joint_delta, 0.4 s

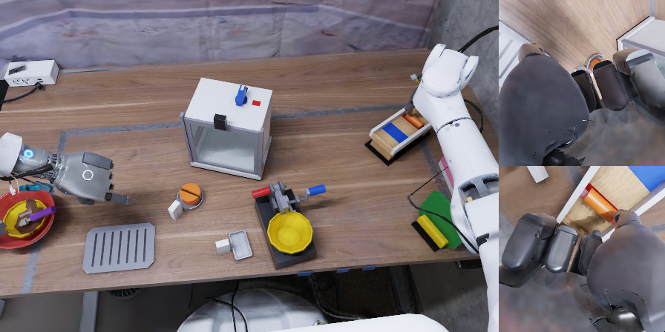R joints -13 -34 -25 -61 -54 -43 55, 675 -483 95, -7 12 -99, -51 85 14, 31, tips -33 -137 248, -31 -179 250, -8 -135 152, 11 -139 143, 32 -146 135. L joints 7 73 51 -93 115 -67 56, 461 313 126, 25 3 -97, 1 -100 -3, 58, tips -26 133 244, -25 201 243, 0 141 147, 18 145 139, 35 150 128. Camera 36 32 885, 53 -5 -84, -10 -100 0

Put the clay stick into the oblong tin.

R481507510508511509476469t504492497i503510497m500500500l500500500 L500500500500500500500502t500501500i500500500r500500500
